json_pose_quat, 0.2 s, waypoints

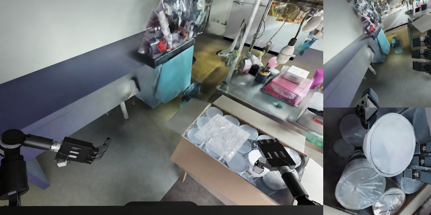R 404 -538 53, -13 -16 -98, -76 65 -1, 88, tips -107 -38 145, -149 -159 130, -122 -178 131, -87 -184 129. L 476 409 147, 90 29 -34, 30 -95 -2, 114, tips -111 41 144, -161 175 129, -136 196 130, -109 215 121. Base. Camera 39 0 878, 69 0 -72, 0 -100 0
{"right": {"position": [0.404, -0.538, 0.053], "rotation": [0.090, 0.419, -0.902, 0.045], "gripper": 0.088, "thumb": [-0.107, -0.038, 0.145], "index": [-0.149, -0.159, 0.130], "middle": [-0.122, -0.178, 0.131], "ring": [-0.087, -0.184, 0.129]}, "left": {"position": [0.476, 0.409, 0.147], "rotation": [0.096, -0.808, -0.121, -0.568], "gripper": 0.114, "thumb": [-0.111, 0.041, 0.144], "index": [-0.161, 0.175, 0.129], "middle": [-0.136, 0.196, 0.130], "ring": [-0.109, 0.215, 0.121]}, "base": [0.000, 0.000, 0.000]}

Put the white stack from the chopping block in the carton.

{"right": {"position": [0.412, -0.543, 0.054], "rotation": [0.090, 0.419, -0.902, 0.046], "gripper": 0.087, "thumb": [-0.106, -0.039, 0.145], "index": [-0.149, -0.158, 0.130], "middle": [-0.122, -0.178, 0.132], "ring": [-0.087, -0.185, 0.130]}, "left": {"rotation": [0.096, -0.809, -0.119, -0.568], "middle": [-0.135, 0.196, 0.130], "ring": [-0.109, 0.215, 0.122]}, "base": [0.000, 0.000, 0.001]}
